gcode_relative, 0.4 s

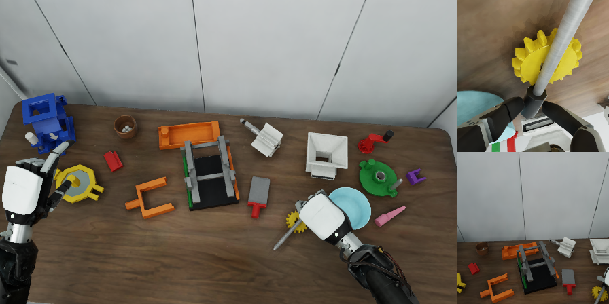R 421 -254 38, 59 -12 -80, 42 89 18, 19, tips -1 137 179, -6 173 175, -16 123 108, -30 128 112, -51 130 118. L 406 321 246, 66 -46 -59, 54 -25 80, 98, tips 56 99 169, 52 221 158, 39 129 100, 54 131 101, 76 130 103. Camera 102 -56 1005, 44 4 -90, 8 -100 0

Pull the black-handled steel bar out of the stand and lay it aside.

T1 G91 G1 X1.0 Y1.3 Z-5.0 A0.2 B-0.2 C0.2 S0.0
